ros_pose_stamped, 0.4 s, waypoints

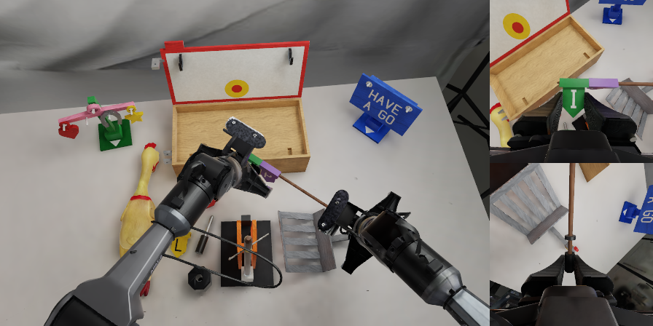R 274 -223 164, 29 -19 -94, 71 -61 34, 14. L 426 2 176, 43 -31 -85, -64 -76 -4, 35. Camera 94 30 899, 43 -4 -90, -9 -100 0
right_pose: {position: {x: 0.2741, y: -0.2233, z: 0.1637}, orientation: {x: 0.893, y: 0.415, z: 0.092, w: 0.150}}
right_gripper: {position: 0.0145}
left_pose: {position: {x: 0.4259, y: 0.0020, z: 0.1759}, orientation: {x: 0.901, y: -0.335, z: 0.265, w: 0.075}}
left_gripper: {position: 0.0350}

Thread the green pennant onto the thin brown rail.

right_pose: {position: {x: 0.2737, y: -0.2234, z: 0.1629}, orientation: {x: 0.893, y: 0.415, z: 0.090, w: 0.149}}
right_gripper: {position: 0.0000}
left_pose: {position: {x: 0.4188, y: -0.0066, z: 0.1758}, orientation: {x: 0.900, y: -0.333, z: 0.271, w: 0.076}}
left_gripper: {position: 0.0005}
